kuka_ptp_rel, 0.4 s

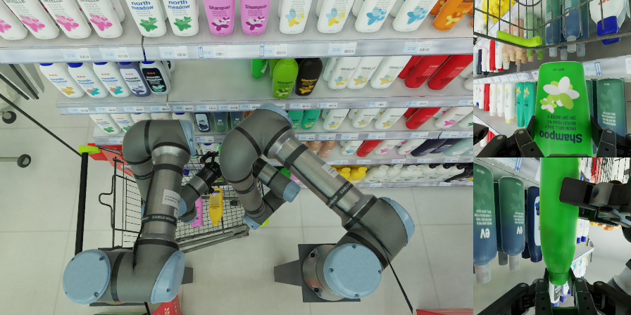R joints -48 -184 -107 112 99 178, 467 -6 -122, 62 78 1, -78 62 -4, 29. L joints -91 -192 -103 101 52 -172, 471 -3 -229, 75 -63 -19, 64 77 -1, 75. Camera -4 -48 948, 37 1 -93, -2 -100 -1

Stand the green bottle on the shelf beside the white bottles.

R: PTP_REL {A1 -0.05, A2 0.01, A3 0.01, A4 -0.02, A5 0.03, A6 0.00}
R: GRIP(0.3)
L: GRIP(40.5)
